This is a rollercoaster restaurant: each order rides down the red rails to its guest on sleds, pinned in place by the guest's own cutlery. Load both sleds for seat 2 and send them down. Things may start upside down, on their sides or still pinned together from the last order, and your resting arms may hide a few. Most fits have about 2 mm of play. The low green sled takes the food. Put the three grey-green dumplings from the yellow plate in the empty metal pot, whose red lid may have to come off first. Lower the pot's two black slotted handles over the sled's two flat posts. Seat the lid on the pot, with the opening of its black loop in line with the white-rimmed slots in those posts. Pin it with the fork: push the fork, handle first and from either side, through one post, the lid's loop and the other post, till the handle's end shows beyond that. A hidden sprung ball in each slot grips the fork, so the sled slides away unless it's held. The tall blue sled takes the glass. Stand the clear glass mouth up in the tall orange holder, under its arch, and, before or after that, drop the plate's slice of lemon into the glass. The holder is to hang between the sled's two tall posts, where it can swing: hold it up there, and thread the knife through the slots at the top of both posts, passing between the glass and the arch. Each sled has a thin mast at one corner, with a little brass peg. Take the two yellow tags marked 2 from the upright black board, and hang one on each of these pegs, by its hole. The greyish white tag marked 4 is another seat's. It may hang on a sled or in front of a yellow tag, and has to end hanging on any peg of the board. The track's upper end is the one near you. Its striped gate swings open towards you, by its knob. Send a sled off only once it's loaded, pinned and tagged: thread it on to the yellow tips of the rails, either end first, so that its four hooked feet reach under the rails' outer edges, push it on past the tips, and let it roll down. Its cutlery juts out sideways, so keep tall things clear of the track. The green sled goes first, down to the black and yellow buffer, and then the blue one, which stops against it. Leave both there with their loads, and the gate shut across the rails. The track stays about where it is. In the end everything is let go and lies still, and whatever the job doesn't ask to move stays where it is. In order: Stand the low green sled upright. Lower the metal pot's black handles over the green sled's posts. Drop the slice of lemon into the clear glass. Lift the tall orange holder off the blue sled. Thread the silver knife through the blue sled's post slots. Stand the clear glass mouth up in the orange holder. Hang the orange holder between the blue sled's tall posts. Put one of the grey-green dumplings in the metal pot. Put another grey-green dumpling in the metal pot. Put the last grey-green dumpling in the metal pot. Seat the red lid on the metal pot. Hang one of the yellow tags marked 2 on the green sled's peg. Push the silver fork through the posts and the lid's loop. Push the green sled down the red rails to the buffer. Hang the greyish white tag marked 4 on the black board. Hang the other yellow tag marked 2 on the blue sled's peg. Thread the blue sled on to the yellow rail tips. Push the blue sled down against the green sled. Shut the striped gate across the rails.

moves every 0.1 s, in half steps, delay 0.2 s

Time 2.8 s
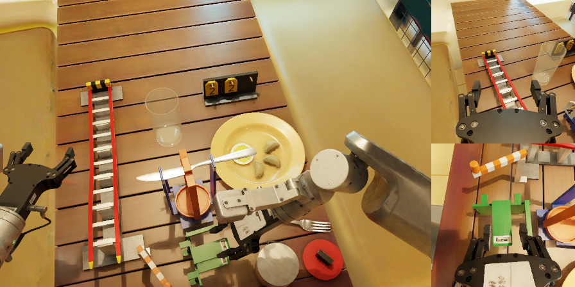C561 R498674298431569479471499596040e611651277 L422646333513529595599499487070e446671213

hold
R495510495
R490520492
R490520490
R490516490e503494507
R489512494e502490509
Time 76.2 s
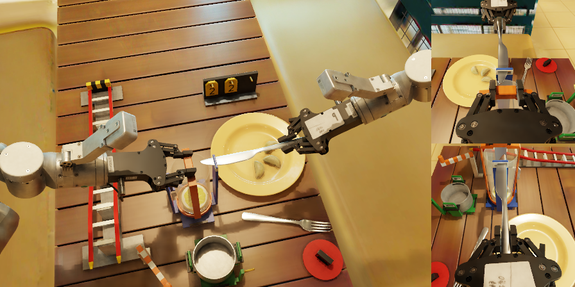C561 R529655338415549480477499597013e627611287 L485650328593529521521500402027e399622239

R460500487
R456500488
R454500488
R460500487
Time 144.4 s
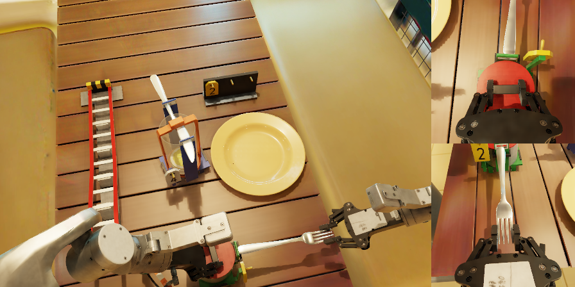C561 R551686305414549485483501599021e644612258 L496685296561577518527501404034e396616235

R511502505
R505502503
hold
hold
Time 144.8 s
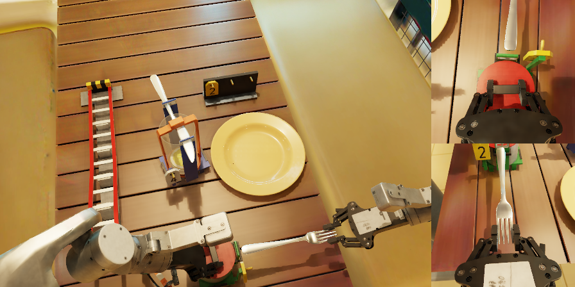C561 R553686305414548485483501599021e644612258 L496685296561577518527501404034e396616235

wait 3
R495502503498498500490
R488502508498496500490
R482500506
R483498502
R488500499
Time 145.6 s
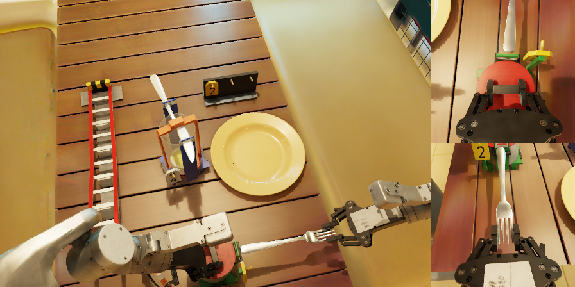C561 R552686306414548483482502598021e643613259 L496685296561577518527501404034e396616235

R488498497
R484498497
R479496495
R480494496
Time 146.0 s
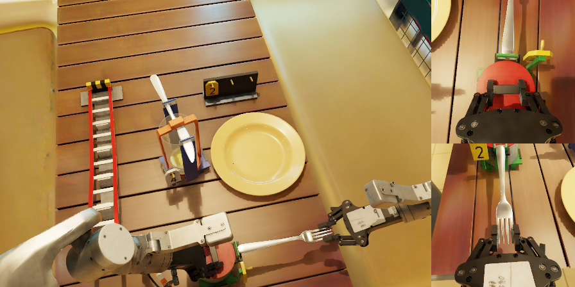C561 R551686306415549483482502598021e643614260 L496685296561577518527501404034e396616235

R480492496
R481492494
R483490494
R483490494
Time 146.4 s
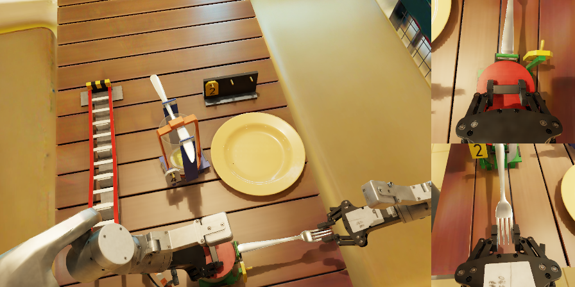C561 R551687306415550484483502598021e643614260 L496685296561577518527501404034e396616235

R483490494
R483490494
R492498498
hold
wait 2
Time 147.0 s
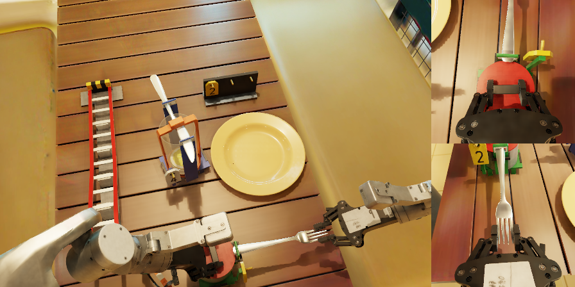C561 R549686305414549483482502598021e643615260 L496685296561577518527501404034e396616235

hold
R480500496
R461500493502500498490
R451498489
R451498489502500500490
R455500490
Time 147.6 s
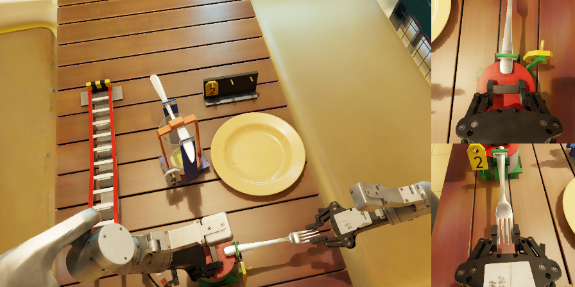C561 R543686305414549484482501598021e642616261 L496685296561577518527501404034e396616235

R463500492
R471500492
R484500497
R486502497500500498490
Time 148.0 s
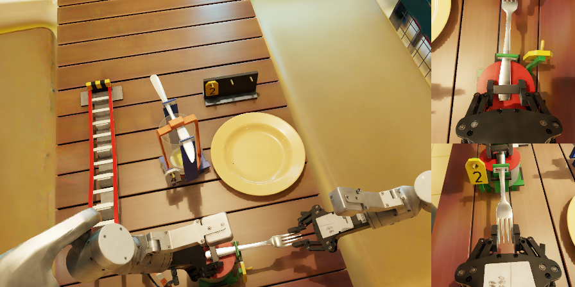C561 R535685303414549484482500598021e641618263 L496685296561577518527501404034e396616235

R486502497
R484502497
R486502497
R488502497
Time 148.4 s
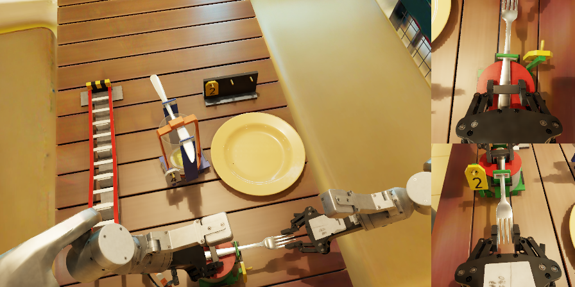C561 R532685302414549484482500598021e640620264 L496685296561577518527501404034e396616235

R488500497
R488500497
R494502499
hold
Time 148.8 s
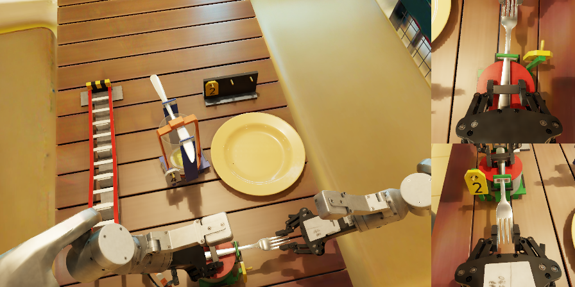C561 R529685302414549484482500598021e639621265 L496685296561577518527501404034e396616235

hold
hold
R496500501
R490500498
R488500497
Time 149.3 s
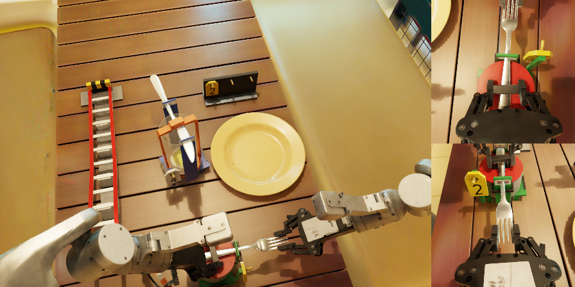C561 R528685301414549484482500598021e639621265 L496685296561577518527501404034e396616235

R486500497
R482498496
R480498496
R484500497
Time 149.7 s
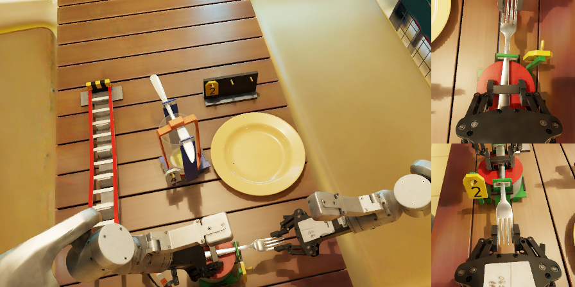C561 R526686301415550485482500598021e639622266 L496685296561577518527501404034e396616235

R486500497500500502490
R486500497
R486500497499500504490
R490500498
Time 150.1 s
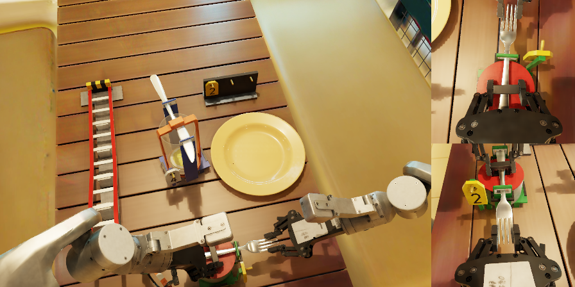C561 R523686301414549484482500598021e638623267 L496685296561577518527501404034e396616235

R495500497
R498500498
hold
hold
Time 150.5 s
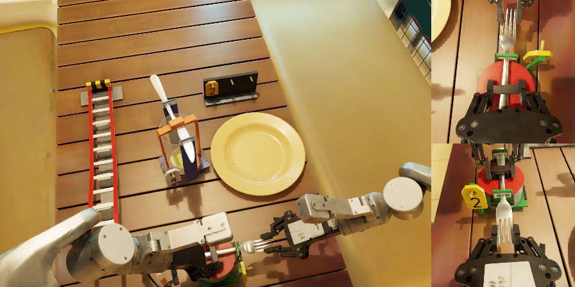C561 R522686300414548484482500598021e637624268 L496685296561577518527501404034e396616235

R498500498500500500516
R500500500500500500516
R500500500500500500513
hold
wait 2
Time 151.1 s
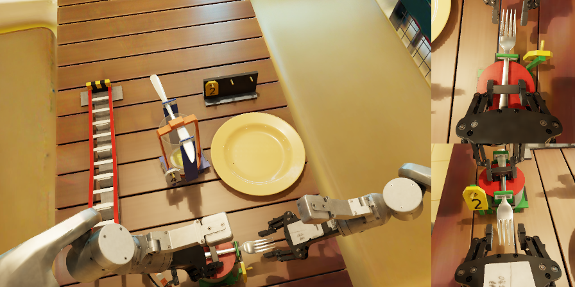C561 R521685300414548484482500598035e637624267 L496685296561577518527501404034e396616235

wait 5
R514476509
R529450517
R528452521
R529464535 L500490500
R534470551 L500480500
